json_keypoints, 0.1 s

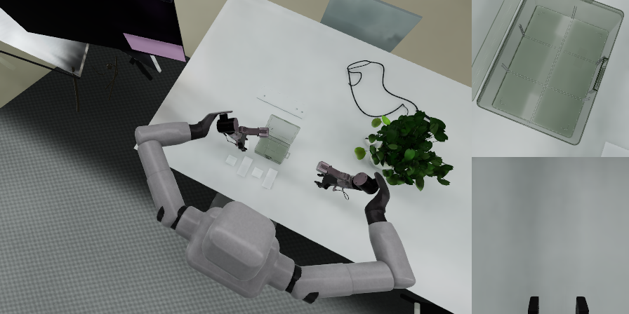R 429 -239 98, 0 47 -88, 100 0 0, 32. L 434 164 73, 12 -32 -94, -93 -38 1, 45. Camera 86 38 1271, 21 11 -97, 45 -89 0
{"right": {"points": [429.2, -295.4, 203.7, 403.4, -239.1, 97.8, 455.2, -239.3, 97.7]}, "left": {"points": [419.8, 202.0, 186.2, 403.6, 151.6, 73.7, 464.1, 176.2, 72.9]}}

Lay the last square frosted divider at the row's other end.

{"right": {"points": [429.4, -295.4, 203.7, 403.1, -239.1, 97.8, 455.5, -239.2, 97.7]}, "left": {"points": [410.6, 166.9, 208.0, 394.4, 117.6, 95.5, 452.2, 137.6, 95.0]}}
